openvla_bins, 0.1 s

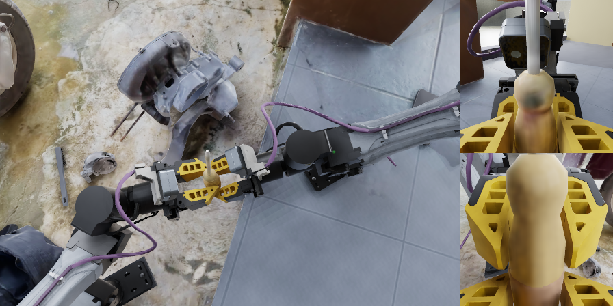R -33 58 567, -96 29 3, -27 -92 29, 29. L -37 48 532, 96 -27 2, 26 91 -31, 28. Camera 976, 0 -24 -97

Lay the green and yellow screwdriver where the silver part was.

128 128 128 129 127 129 0 128 128 128 128 128 128 184
